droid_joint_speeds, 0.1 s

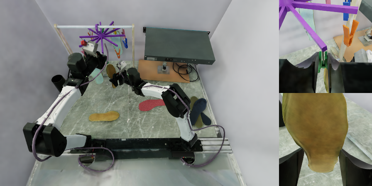R joints 44 124 85 32 -13 4, 424 160 171, 54 83 -12, 83 -55 -9, 60. L joints -10 75 64 10 15 0, 431 189 349, 91 -41 -2, -41 -91 0, 13. Camera -123 6 856, 52 -3 -85, -2 -100 2

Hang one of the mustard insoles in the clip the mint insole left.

[0.01, -0.11, 0.18, -0.30, 0.01, 0.00, 0.77, 0.00, 0.00, 0.00, 0.00, 0.00, 0.00, 1.00]
